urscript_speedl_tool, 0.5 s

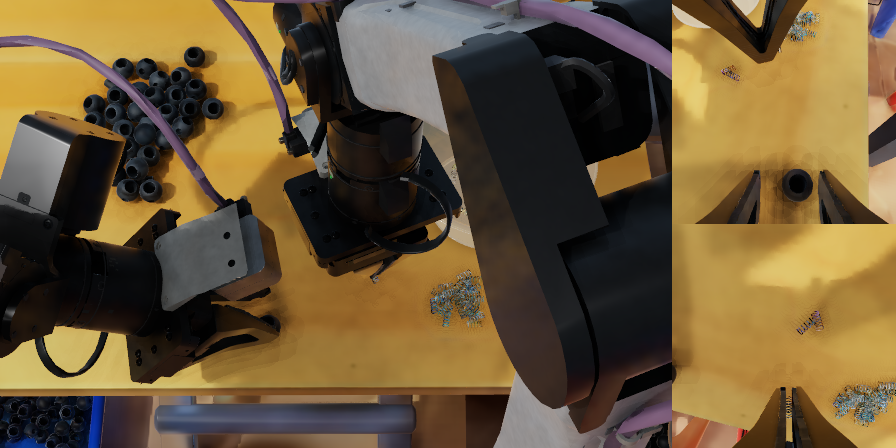R 23 713 382, 1 100 -3, 92 0 40, 3. L -58 728 349, 77 62 15, 19 0 -98, 30. Camera 755, 0 87 50, 100 0 0

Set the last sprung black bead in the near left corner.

speedl(in_tool([0.008, -0.008, -0.029, 0.13, 0.17, 0.02]), a=5) # right
rq_move(255) # right
speedl(in_tool([-0.006, 0.000, 0.003, 0.00, 0.00, 0.00]), a=5) # left
rq_move(170) # left
